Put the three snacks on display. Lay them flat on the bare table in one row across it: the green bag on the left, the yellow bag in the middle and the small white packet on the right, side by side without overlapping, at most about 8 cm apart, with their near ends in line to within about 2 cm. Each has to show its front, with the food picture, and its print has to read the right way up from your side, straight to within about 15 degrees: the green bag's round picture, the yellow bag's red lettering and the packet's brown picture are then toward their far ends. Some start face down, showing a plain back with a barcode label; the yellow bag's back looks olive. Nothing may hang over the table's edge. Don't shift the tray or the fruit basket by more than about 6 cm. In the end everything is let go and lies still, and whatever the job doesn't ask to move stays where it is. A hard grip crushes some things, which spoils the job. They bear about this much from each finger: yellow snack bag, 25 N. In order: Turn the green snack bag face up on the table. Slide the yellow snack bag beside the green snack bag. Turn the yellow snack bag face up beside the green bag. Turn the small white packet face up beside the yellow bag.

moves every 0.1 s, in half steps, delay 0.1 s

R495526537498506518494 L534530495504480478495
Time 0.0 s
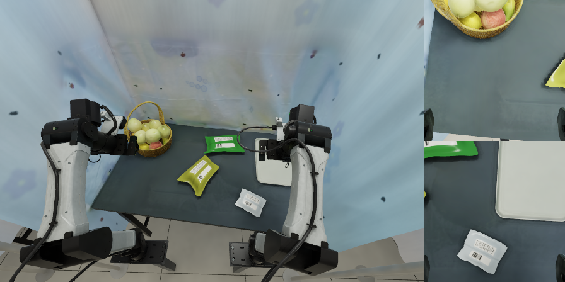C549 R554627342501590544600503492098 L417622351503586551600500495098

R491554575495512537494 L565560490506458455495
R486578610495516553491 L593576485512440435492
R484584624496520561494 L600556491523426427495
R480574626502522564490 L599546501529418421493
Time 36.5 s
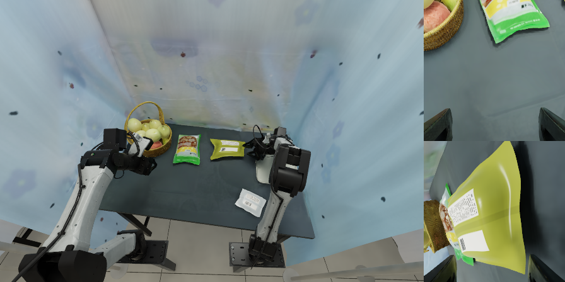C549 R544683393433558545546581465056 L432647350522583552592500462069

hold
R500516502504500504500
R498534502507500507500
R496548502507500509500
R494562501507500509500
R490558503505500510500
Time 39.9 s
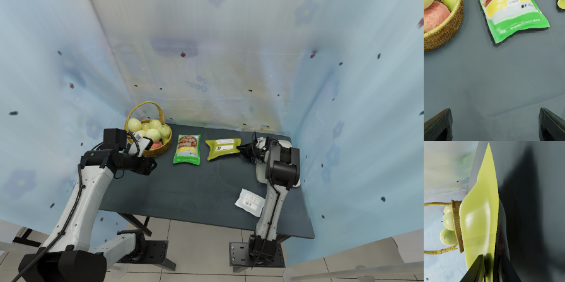C549 R534689400422530555523595481013 L432647350522583552592499462069

hold
hold
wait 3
L537514527500520500496
L574528555500538500500
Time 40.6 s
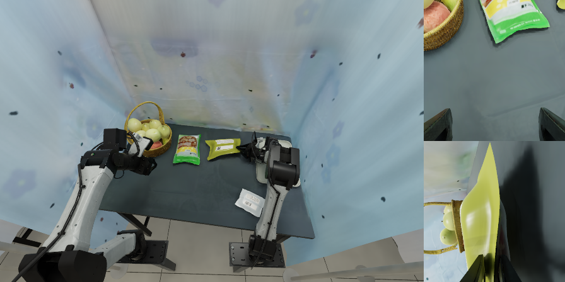C549 R534689400422530555523595481014 L432647350522583551592499461068

L604538581502554500492
L611534594508560499494
L612524600514562499492
L614520602516564497495
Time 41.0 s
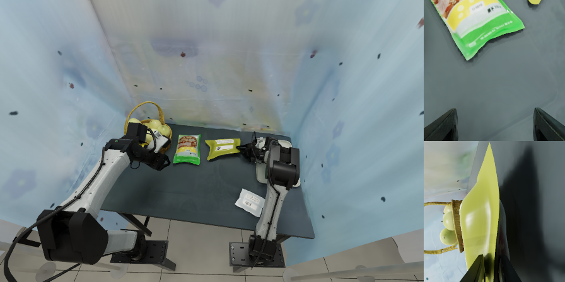C549 R534689400422530554523595481014 L449656362535586538578496437058

L614526600514566497492
L612534596512566497494
L601542591516564500500
L594550585520562502500
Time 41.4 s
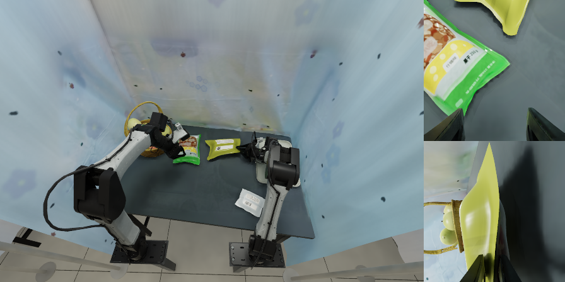C549 R533689400422530554523595481014 L464661376545584529558497418050

L584556582523560506500
L580562585523560506500
L579566587523560508500
L576572585521560508500
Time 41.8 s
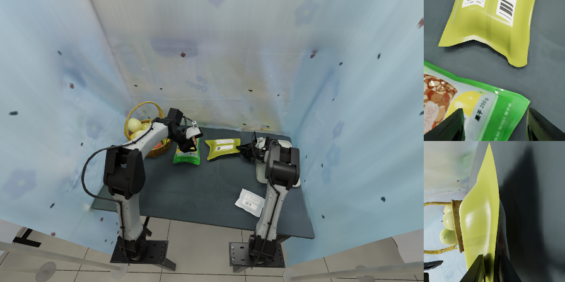C549 R533689400422530554523595481014 L479672393551583522530508405050

L566576562517552506500
L558580535509544507500
L543576504501530506500
L535568493498520504500
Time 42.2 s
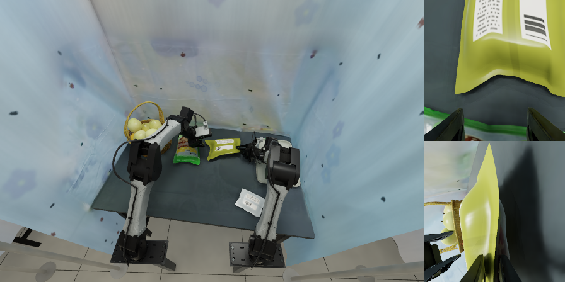C549 R533689400422530554523595481014 L487681404553583520511517402050

L523554486496512502500
L513542491496508500500
L507554491496506500500
L505570489494506501500
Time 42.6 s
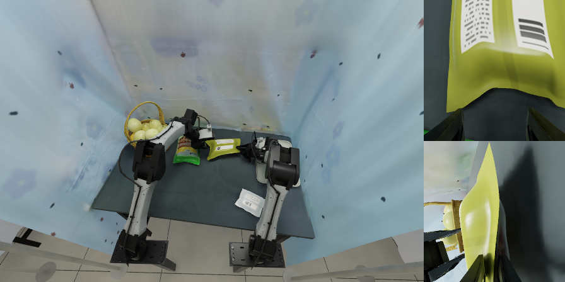C549 R533689400422530554523595481014 L490684404553583519506518402050

L505582487494504501500
L505588487492504501500
L505574487492504501500
L505558489494504501500
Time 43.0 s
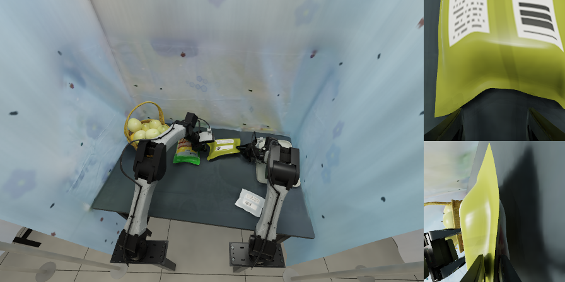C549 R533689400422530554523595481014 L490690404553583518506518402050

L511544487494504501500
L519540486494504501500
L517540484492504501500
L515540485492504501500
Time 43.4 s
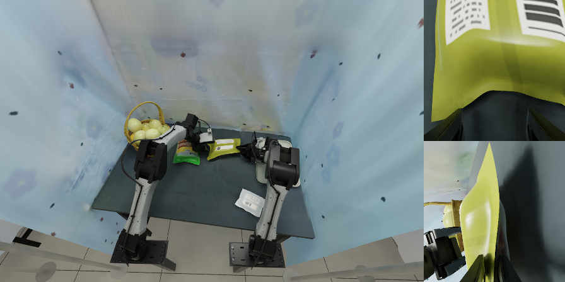C549 R533689400422530554523595481014 L491692405553583519505519402050

L513538485492504501500
L513538485492504501500
L513536485492504501500
L513536485492504501500
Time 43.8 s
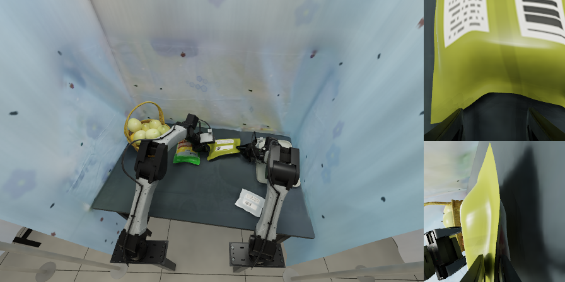C549 R533689400422530554523595481014 L491692405553583519505519402050

L511534485492504501500
L509530485494504503500
L509528485494504503500
L507526487494502503500
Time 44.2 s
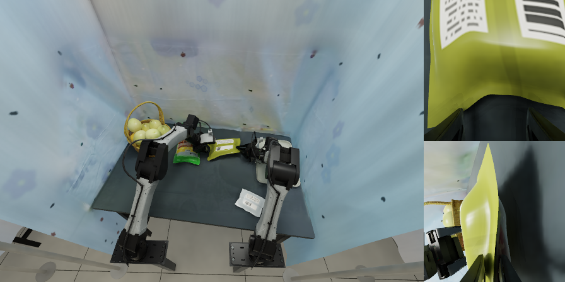C549 R534689400422530555524595482014 L492693405554583518505518402050

L507524487494502503500
L505522487
R500504498 L505522487
R500504496 L505522487
R500504498 L505522487
R498504498 L505520489
R500504498 L505520489
R500504498 L505520489
L505520487
L505520487
L505520487
R498502498496500500514 L505520487
R498502498498500500505 L505520487
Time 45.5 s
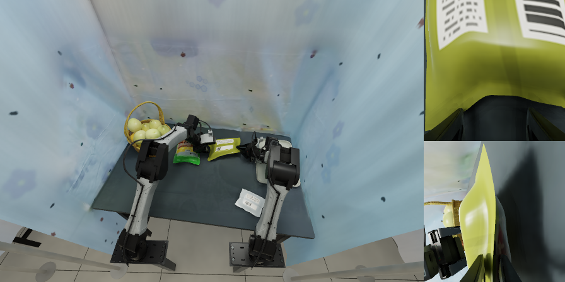C549 R534689400422530555523596482016 L492694405554583517505518402050

L503520488
R500500500502500498495 L501516490
L501518488
L501518488
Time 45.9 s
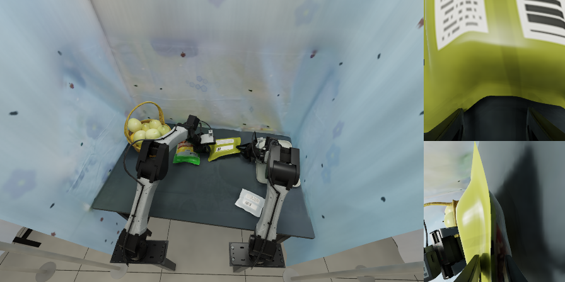C549 R534689400422529555522596480020 L493694404554582517504518402050

L501518488
R500500500502500498517 L501518488
R500500500502500498517 L501518488
R500500500502500498510 L499516490
L495510490
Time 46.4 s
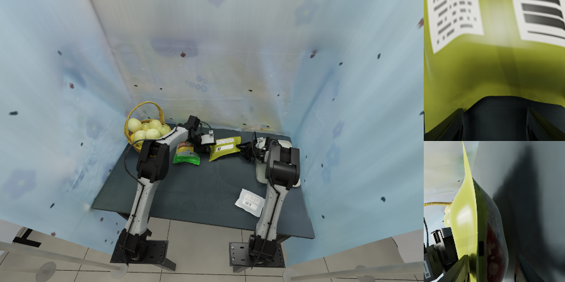C549 R534689400422529555522596481036 L493695404554583517504517402050

L495510490
L495510492
R498498502500498498516 L495510492
R496498502500498500516 L495508492
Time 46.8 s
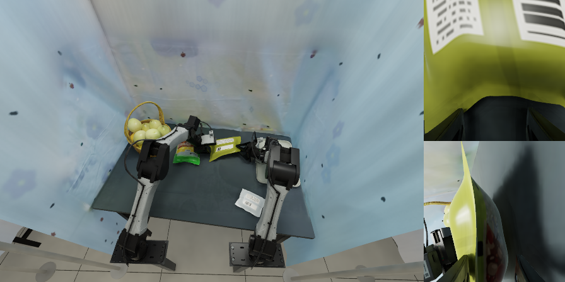C549 R534689400421530554523595481041 L493695404554583517504517402050

R491498507500496500508 L496506496
R483498512500492502500 L494502499
R477500516500490504500 L494502499
R474500521502486504500 L494502499
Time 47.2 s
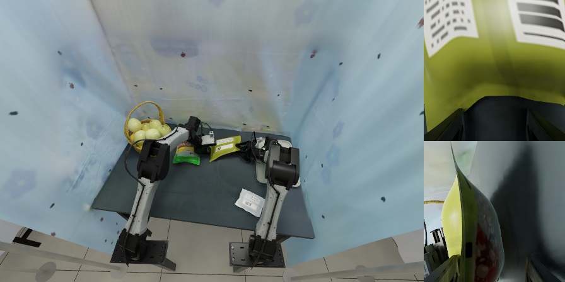C549 R533689400421530553524595480052 L494696404554583516503517401050

R477500516504488504500 L494502499
R487498511504492504500 L494502499
R499496506504496502500 L494502499
R501496508 L494502499
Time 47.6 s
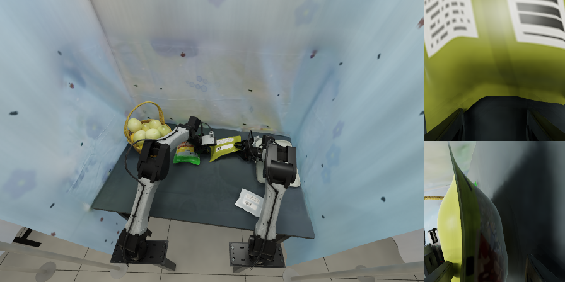C549 R530690402419530550524595482052 L494696404554583516503517401050

R501496508 L494502499
R501496508 L494502499
R501496508 L494502499
R503498506 L494502499
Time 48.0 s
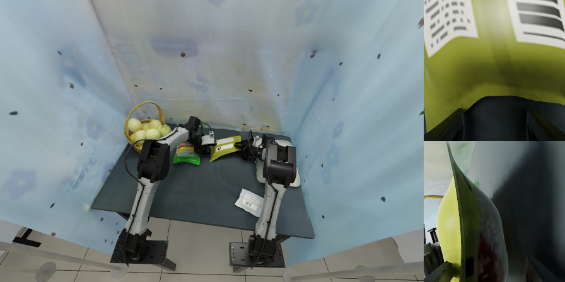C549 R529690402418530549524595482052 L494696404554583516503517401050

R502498504 L494502499
R502498504 L494502499
R502498504 L494502499
R502498504 L494502499
R502498502 L494502499
R502498502 L494502499
L494502499
L492502499
L494502499
L494502499
L494502499
R504492500 L492502499
R508486497 L492502499
R510484497 L494502499
R510480497 L492502501
R508480495500500500495 L494502499
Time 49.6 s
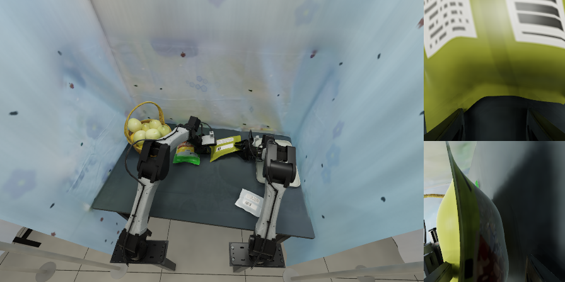C549 R529690402418529549523596483052 L494696403554583516503517401050

R506482495500500500495 L494502499
R506482495500500500492 L492502499
R506482495500500500492 L492502499
R506484495498500500494 L492502501
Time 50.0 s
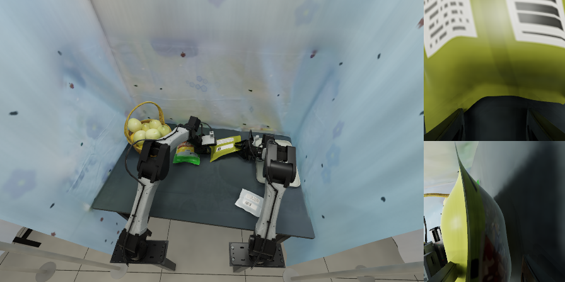C549 R529689402417528549523596484045 L494696403554583516503517401050

R506486495 L492502501
R506486495 L492502501
R506486495 L492502501
R504488498 L492502501
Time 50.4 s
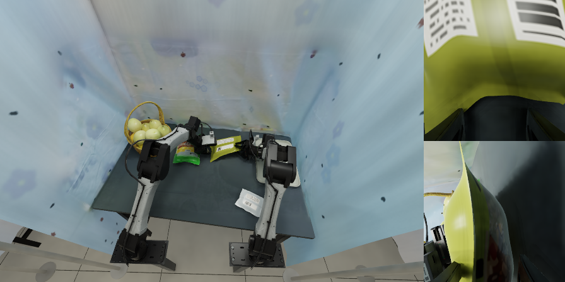C549 R530689402417529548523596483041 L494696403554582516503517401050

R504488500502502500495 L490502501
R502490502504500500495 L490502501
R500492502 L488504501
R500494502 L488502501
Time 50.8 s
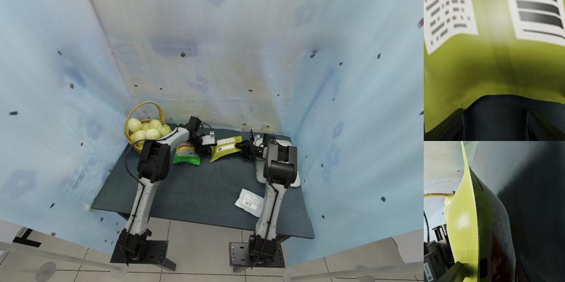C549 R530688401417529548523596481037 L494696403554582516503517401050

R500494502 L488502501
R500496502 L488502501
R500494502504500500495 L488502503
R500496502504500500495 L490502503
R500496502502500500495 L490500503
L490500503
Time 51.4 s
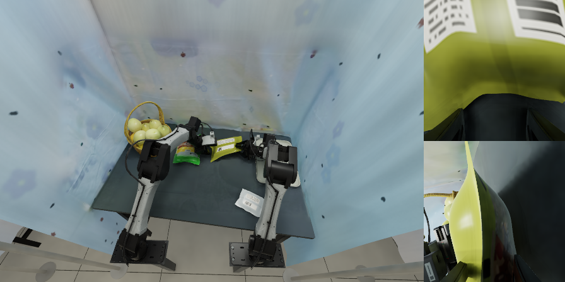C549 R530688401417529548523596482033 L494696403554583515503517401050

L490500503
L490500503
L492500501
L494500501
R500500500502500500495
R500500500502500500495
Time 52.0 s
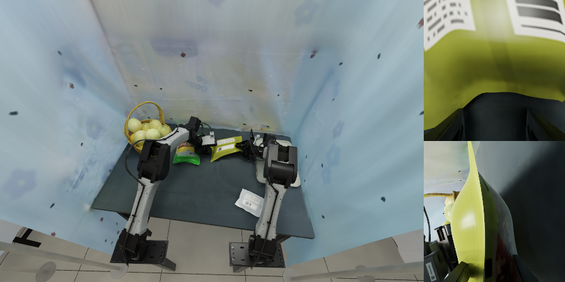C549 R530688402417529548523596482031 L494696403554583515503516401050

R500500500500500500495
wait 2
R500500498500500500506
R498500498
hold
R500500500
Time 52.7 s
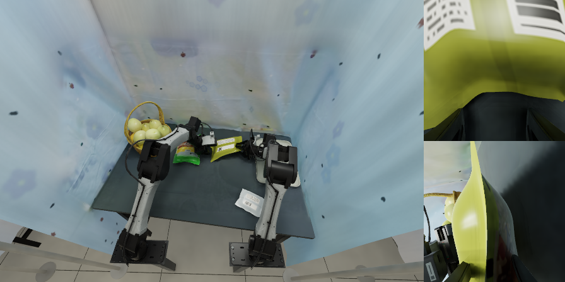C549 R530688402417529549523596483029 L494696403554583515503516401050

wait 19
L492472499
L490444497
L485418493
L483392492
L470366481503490492500
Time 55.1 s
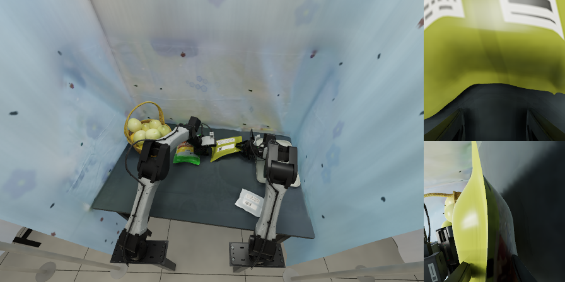C549 R530688402417529549523596483029 L492696400550586511503511401050

L456336476509478487500
L440312465510464481500
L434298464514456479500
L434304462514452477500
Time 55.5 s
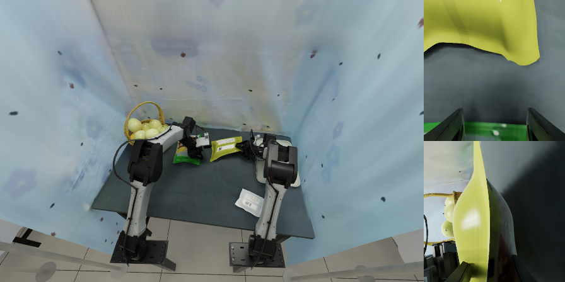C549 R530688402417529549523596483029 L483688390546588507513501401050

L436324458512450477500
R504478498498500498500 L437346448510450479493
R508458495495502494500 L438360436508450479493
R512434495495502490500 L443374425512452483482
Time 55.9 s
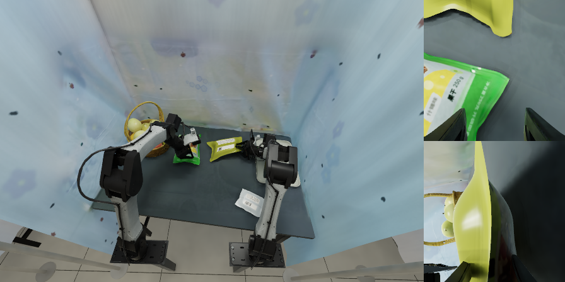C549 R530688401418530548523595481029 L470673378546588514536496407045

R516414500499502486500 L446382419519456484485
R518402502503500486500 L450394412523458486482
R518402498503500488500 L450402412525458488485
R515400487506496477500 L449410410527458487484
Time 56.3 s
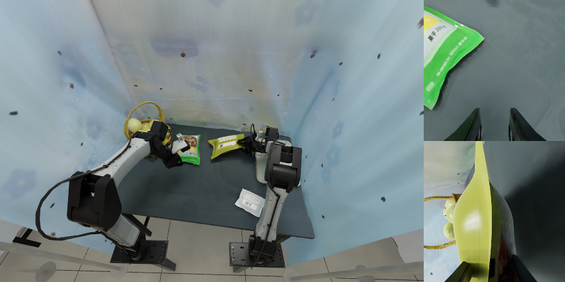C549 R532678400421537548528593476029 L460666360542588521555494417020

R512398479507492467500 L449416410527458489488
R507390471510490457500 L467426447525470490491
R505384465514488453500 L487434485523480488500
R500390460513486449500 L500444516521488488500
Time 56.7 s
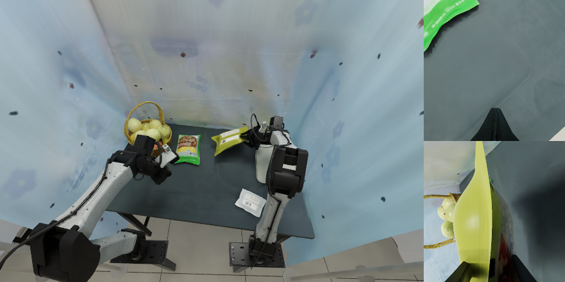C549 R535663399427548548543587478029 L452661344537588530568496426000

R494398458511484449500 L504452520519492488500
R484418461521472444500 L506450520521494490500
R480432464531458441500 L506450522521496490500
R481442466538450436500 L506450522523498490500
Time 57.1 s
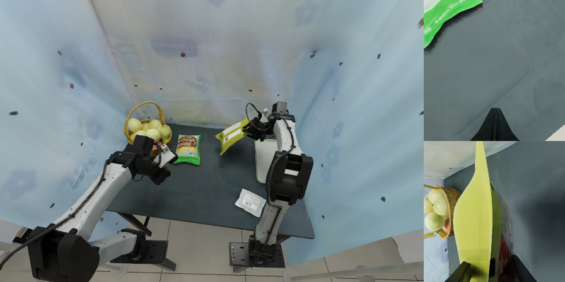C549 R535648394438562547566574489029 L452660344537588531570496429000

R481442470544444436500 L506454522521500492500
R479440472548442433500 L508460519517500492500
R477436474552440433500 L509472515511502493500
R476442478554438433500 L509480511508502495500
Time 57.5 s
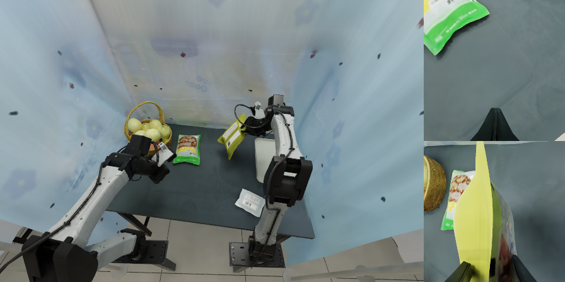C549 R532642389448573544585547523029 L451656345538584538572499430000

R474450482556438434500 L509488505506502495500
R473462491560440436500 L506494501
R473472494563440440500 L504496500
R470488503567440441500
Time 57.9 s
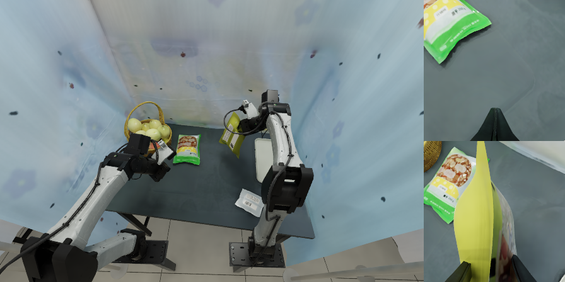C549 R528638384456577546584517552028 L452654346540583540571500430000

R469492517573440443500
R468496527577440444500
R467492533579438446500
R468488539583438446500
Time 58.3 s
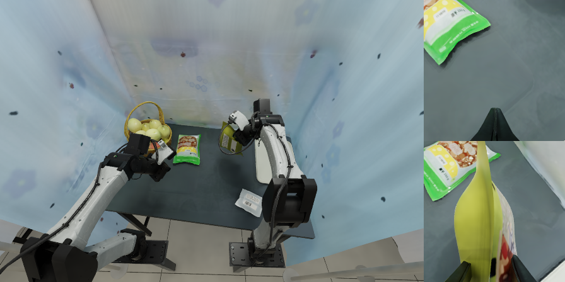C549 R524642380460576551564484575028 L452654346540582540571499430000

R464486540585438446500
R457498538589444445500
R451506539593450445500
R448516541599456446500
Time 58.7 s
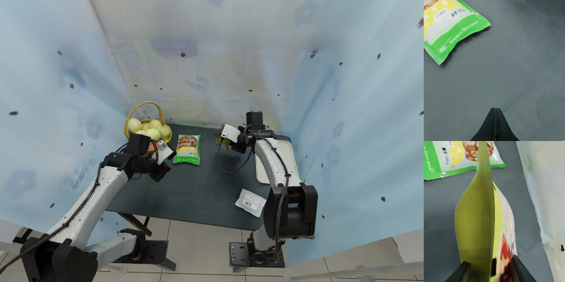C549 R518650379460570559532450581028 L452654346540582540571499430000

R450514547604458448500
R455504552608462452500
R459492556612462453500
R463492558600476470500
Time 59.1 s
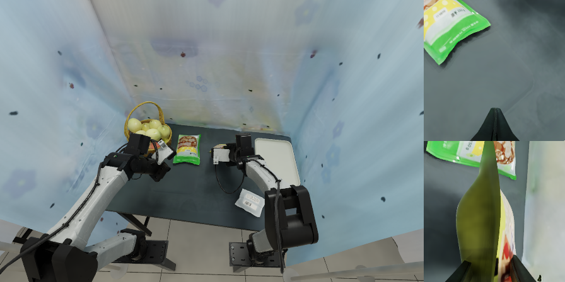C549 R511666377460559570498423564028 L452654346540582540571499430000

R467506555585486488506
R474518549568496502500
R482516542559500508500
R485520530545502508500
